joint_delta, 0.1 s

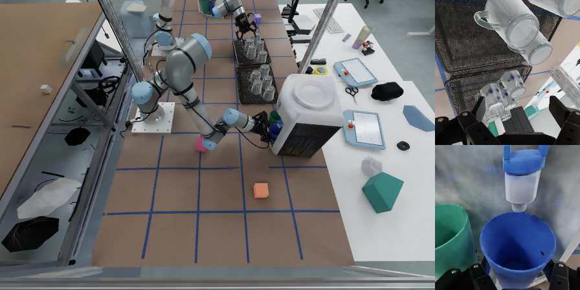R joints 57 -47 110 -208 -63 -17, 740 -555 87, 85 -3 -53, -4 -100 0, 69. L joints -80 -110 -114 -18 52 -98, 653 181 171, 46 -53 -71, 89 25 38, 87. Camera 432 -1123 1004, -2 48 -88, 100 0 -2

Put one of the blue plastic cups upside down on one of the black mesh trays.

R487479541482510491460 L506496446617443362501
